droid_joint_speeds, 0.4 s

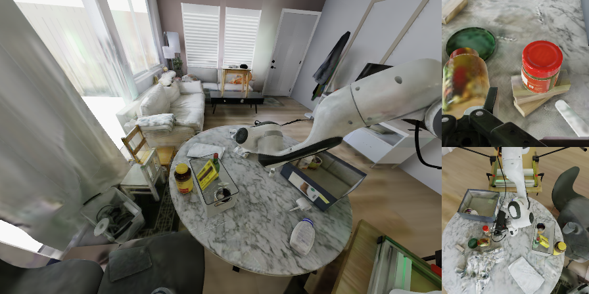R joints -7 40 10 -95 -65 107 -45, 645 -170 119, -6 -81 -59, -99 10 -3, 88. Camera 381 449 609, 60 -50 -63, -61 -79 5

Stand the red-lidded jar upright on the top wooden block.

[-0.01, 0.00, 0.00, 0.00, 0.00, 0.01, -0.01, 0.01]
